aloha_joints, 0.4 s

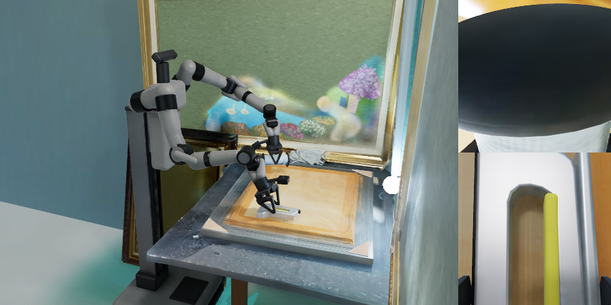R joints -17 9 1 -89 16 72 4, 590 -240 88, 52 0 -85, 0 -100 0, 68. L joints -54 46 -60 -83 -41 -34 -63, 483 200 114, 9 3 -100, -42 91 -1, 52. Camera 899 -1661 847, -31 89 -34, 94 33 0
[-0.936, 0.801, -1.039, -1.456, -0.723, -0.589, -1.097, 0.58, -0.298, 0.153, 0.021, -1.562, 0.287, 1.253, 0.064, 0.76]

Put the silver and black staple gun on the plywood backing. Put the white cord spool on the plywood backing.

[-0.928, 0.411, -0.920, -1.144, -0.817, -0.602, -1.206, 0.13, -0.362, 0.044, -0.046, -1.428, 0.165, 1.163, 0.009, 0.31]
